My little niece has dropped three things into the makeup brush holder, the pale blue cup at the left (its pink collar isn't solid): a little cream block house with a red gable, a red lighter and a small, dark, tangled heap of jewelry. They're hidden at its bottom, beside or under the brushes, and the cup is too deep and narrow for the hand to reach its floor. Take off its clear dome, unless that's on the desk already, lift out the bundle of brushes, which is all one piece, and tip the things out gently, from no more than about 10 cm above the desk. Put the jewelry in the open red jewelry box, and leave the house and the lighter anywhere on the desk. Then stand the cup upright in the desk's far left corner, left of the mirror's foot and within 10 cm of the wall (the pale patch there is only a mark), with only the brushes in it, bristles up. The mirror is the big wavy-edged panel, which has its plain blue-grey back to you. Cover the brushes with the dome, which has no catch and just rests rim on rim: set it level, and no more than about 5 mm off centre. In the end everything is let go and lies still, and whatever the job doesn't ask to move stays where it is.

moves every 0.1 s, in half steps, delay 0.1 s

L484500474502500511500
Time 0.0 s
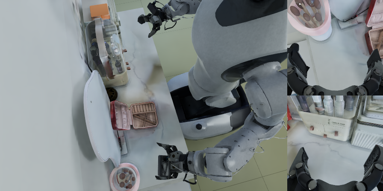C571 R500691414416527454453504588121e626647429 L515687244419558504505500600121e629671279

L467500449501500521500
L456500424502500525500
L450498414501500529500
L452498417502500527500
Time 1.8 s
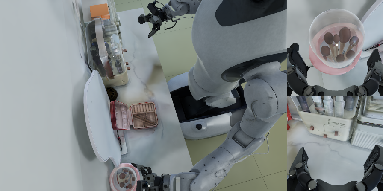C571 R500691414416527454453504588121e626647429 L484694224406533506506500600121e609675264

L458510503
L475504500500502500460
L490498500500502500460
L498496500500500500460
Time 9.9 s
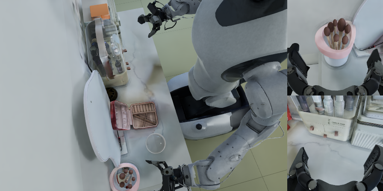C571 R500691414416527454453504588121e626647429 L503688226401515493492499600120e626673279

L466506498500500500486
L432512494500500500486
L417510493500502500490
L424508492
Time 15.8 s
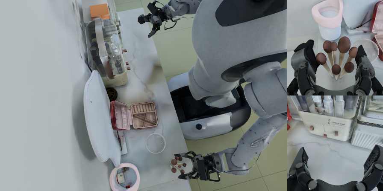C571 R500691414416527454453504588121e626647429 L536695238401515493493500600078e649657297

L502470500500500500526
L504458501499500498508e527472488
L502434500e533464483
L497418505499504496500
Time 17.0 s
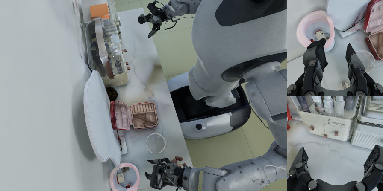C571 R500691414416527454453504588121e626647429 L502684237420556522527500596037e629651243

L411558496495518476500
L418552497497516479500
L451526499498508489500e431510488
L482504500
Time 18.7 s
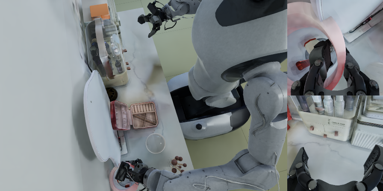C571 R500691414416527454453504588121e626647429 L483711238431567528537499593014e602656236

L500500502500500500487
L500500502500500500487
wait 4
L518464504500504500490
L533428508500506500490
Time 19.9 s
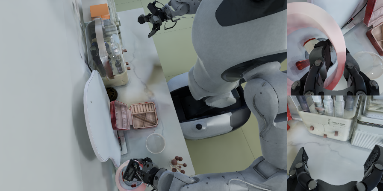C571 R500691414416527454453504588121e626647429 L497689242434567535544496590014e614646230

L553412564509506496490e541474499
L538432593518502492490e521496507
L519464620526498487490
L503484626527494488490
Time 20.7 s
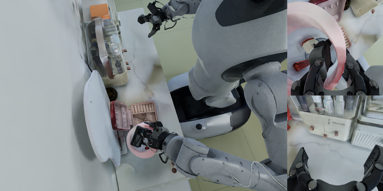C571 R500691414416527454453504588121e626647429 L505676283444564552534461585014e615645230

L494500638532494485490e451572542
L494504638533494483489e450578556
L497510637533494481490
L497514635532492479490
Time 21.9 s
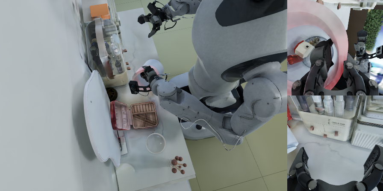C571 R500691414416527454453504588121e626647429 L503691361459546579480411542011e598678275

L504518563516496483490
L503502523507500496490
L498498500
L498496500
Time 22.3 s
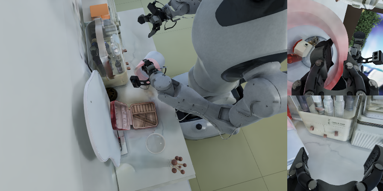C571 R500691414416527454453504588121e626647429 L504694371462543582471410533010e598680284

hold
hold
hold
hold
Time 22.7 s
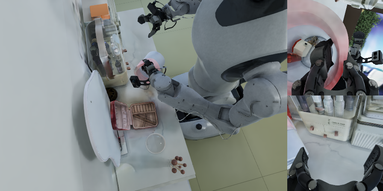C571 R500691414416527454453504588121e626647429 L504694371462542582471410532010e598680285

hold
L495508495517500490491
L492518490531500481491
L488532481536498476491
L486532480541498473491
L486532482544498471491
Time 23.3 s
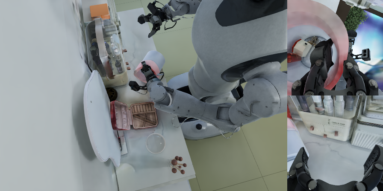C571 R500691414416527454453504588121e626647429 L502697368467524591456410508010e597680287

L484530482543500473491
L486522482538500478491
L486516482531500481491
L489504485528500484491
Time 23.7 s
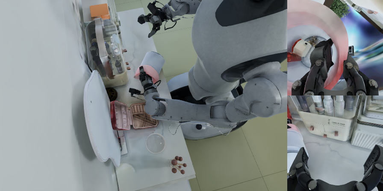C571 R500691414416527454453504588121e626647429 L499702364469503595442420484010e593680290

L489496485527500488491
L498488501523500489491
L505484515519500490491
L514472530520502492491
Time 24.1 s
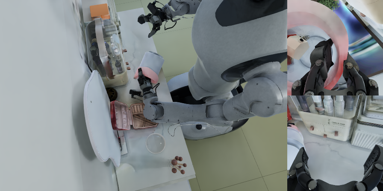C571 R500691414416527454453504588121e626647429 L498701362468491594437428472010e590679292

L517470533518502492491
L516454530518502492491
L514438528521500490491
L508458518514500495491
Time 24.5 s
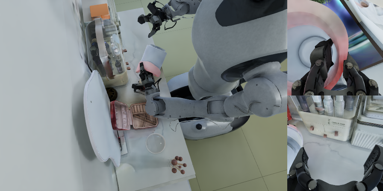C571 R500691414416527454453504588121e626647429 L500691368467479592432437462010e592679296

L504486507e504502493
Le499502485
L504502501
hold
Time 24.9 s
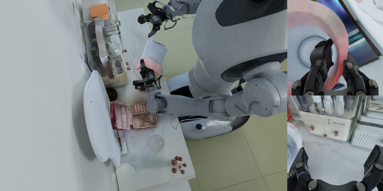C571 R500691414416527454453504588121e626647429 L500689369467477592432438460010e594679296

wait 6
L498482489482500508491
L496466481461498516491
L494448464449496527491
L498444456444498530491
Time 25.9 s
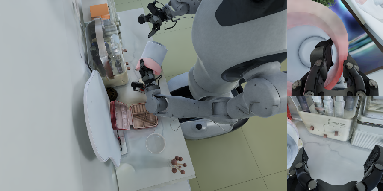C571 R500691414416527454453504588121e626647430 L500685366468497595438425477010e596680290

R505508462510484494500e493490531 L500446436448498537491
R511518425519468490500e481490553 L504450423455502543491
R516520395524456487500 L508464405460504546491
R519522385524452483500 L511468392464506549491
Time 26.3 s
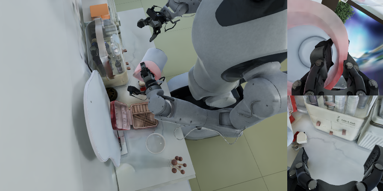C571 R501694405424536445441499581121e623647436 L502676355467517593459409502010e598679278

R516518380526448486500 L512474386464506549491
R514516380526448487500 L511474383464506549491
R514516380524450487500 L512476378462508547491
R514514380524450487500e354552564 L513478374461508544491e527460426
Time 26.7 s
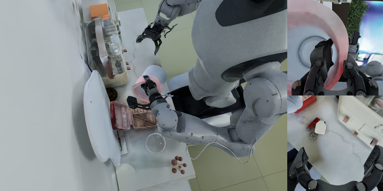C571 R506701380456559432415496552121e604654450 L507671330465529589498405531010e602672257

R514514380526448487500e327558548 L510482369461508542491e529454429
R513516382527446488500 L511484365462510540491
R508514395525452489500 L511488363461510536491
R502510404520458492500 L509488363461510534491
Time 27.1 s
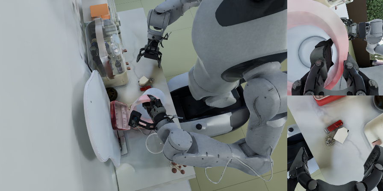C571 R511705360485574434403500523121e578664455 L510669307462540583525418551010e607663245

R495502441511476498500 L508492362462510530491e530424431
R491494475501492502500 L508494360461510526491e532416432
L510498361460510523491
Re487488513 L508496360462510524491
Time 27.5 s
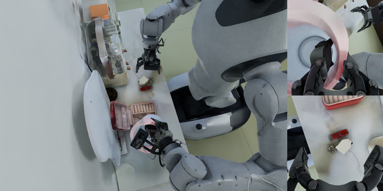C571 R510706351495578438400501508121e561670449 L514668281461554575547442567010e613650233

Re486486515 L506498362464508524491e526438469
L504498361464508524491e525436471
L491524373465502519491
L471544386472494516491
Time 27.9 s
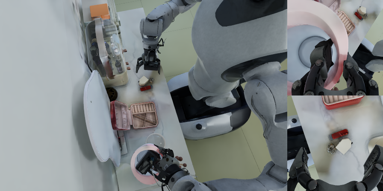C571 R510706351496578438400501508121e559669450 L515670253456565562561471574010e616641228

L451566427485488511491e481518504
L438580459494482507491e471534512
Re489490512 L434590483497480503491
Re489488512 L430588492501478502491
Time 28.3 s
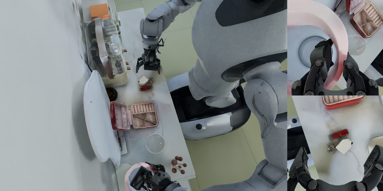C571 R511706351496578438400501508121e559669450 L506686239447570549554483582010e612645229

L431580496503480503491
L434576493501480502491
L460540497501490504491
L483506502e492500500
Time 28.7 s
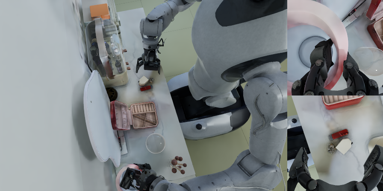C571 R510706351496578438400501508121e558667451 L493703237441570541542483589010e604656235

L493492496e500492492
L497494495
L497496495
L497496495
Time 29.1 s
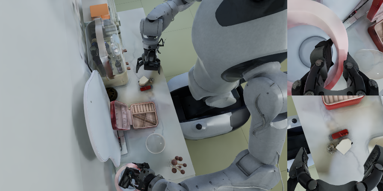C571 R510706351496578438400501508121e558667452 L492704238440569542542483589010e603656236

L497496495
L499496498
L499496498
hold
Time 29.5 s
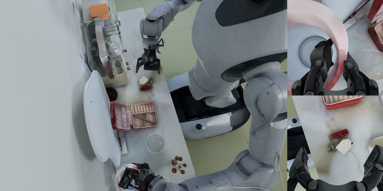C571 R510706351496578438400501508121e558667452 L492703237440568541542483589010e603656235

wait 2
L498514500
L498530500502500500491
L501532504
L501526506
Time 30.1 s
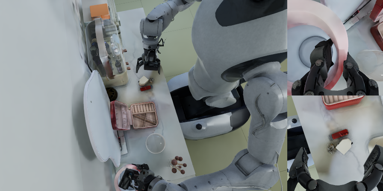C571 R510706351496578438400501508121e558667452 L492706237439568541542484589010e602657236

L499520504
L501522504e500492492
L501514504e502488490
L504508501
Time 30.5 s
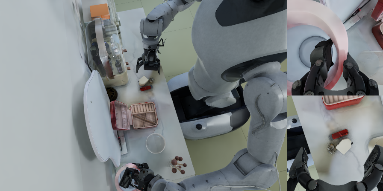C571 R510706351496578438400501508121e558667452 L491709237439567542543483589010e602657236

L502506500
L502506500
L502504500
L502504500
L502504500
L502504500
L502504500
L502504500
L502504500
L502504500
L502504500
R505512505510516494460 L502496500500500498527
R512522511519530488460 L502488500500500498527
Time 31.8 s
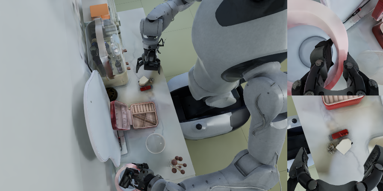C571 R510707351494579439401502511115e558668451 L491710237440568542542483589013e602656235

R523526507524536485460 L498456501500500500521
R523528507526540486478e490518473 L496426501500500502505
R523526505524542485490e478514472 L506402499498496510540
R520526511528542486500 L520396501497492512540
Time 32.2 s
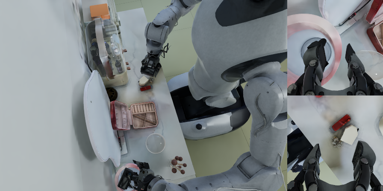C571 R513713354488590458409507541069e557671447 L492700238439568542541482589042e605653233

R521526509528542484500 L559416501496482524540e615472510
R510514500514520491500e403460512 L553454500495484521540
R498518518520518494500 L583472503495478521534
R508526520527536488500 L600446503497468538520
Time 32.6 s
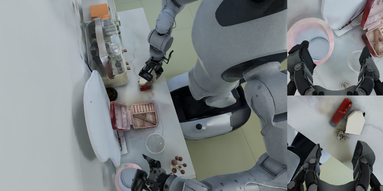C571 R518718356491597477425508566068e539666444 L501685238423556530530491595106e626650242

R510530519532540487500e366428467 L625446502496464542506
R494540515524526495500 L631460500497462540500
R488552506515514499500 L633472500497460540500
R501556502507508497500 L625490500498464536500
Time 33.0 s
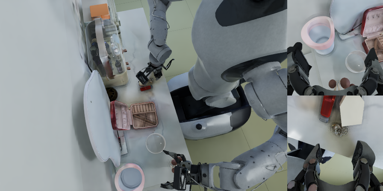C571 R519726359494600496442500582068e524659440 L525676238405529506506500600112e648653274

R504552499 L615500500499468531500
R503540497e503508495 L566502499500480516500
R499530494e496502491 L523504497501492502500
R486516489 L502496499e517482481
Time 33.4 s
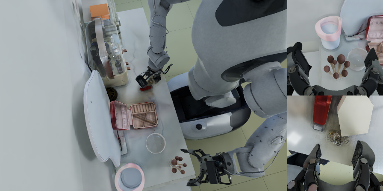C571 R519735358495600496443500582068e525661438 L538676238402516492492500600112e654650299

R483506486 L500496500e520478476
R488500489498498500460 L501498506
R495498495498500500460 L499496504
R499500498500500502460
